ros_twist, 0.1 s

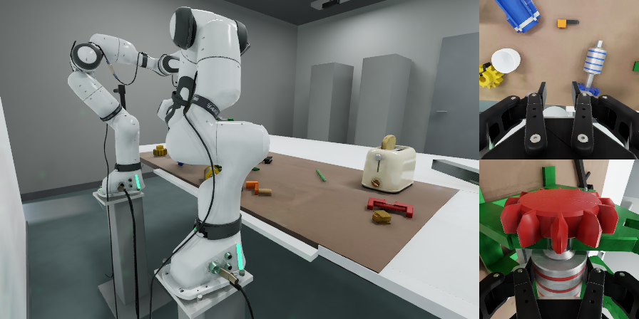R 354 65 131, 80 -23 -56, 58 3 82, 57. L 341 414 272, 0 0 -100, 8 -100 -1, 37. Camera -346 -914 327, 62 75 -22, 77 -64 0

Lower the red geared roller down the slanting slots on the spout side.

right_twist: {linear: {x: 0.020, y: -0.002, z: -0.010}, angular: {x: -0.01, y: 0.01, z: -0.02}}
right_gripper: {position: 0.017}
left_twist: {linear: {x: 0.000, y: 0.000, z: 0.000}, angular: {x: 0.00, y: 0.00, z: 0.00}}
left_gripper: {position: 0.038}
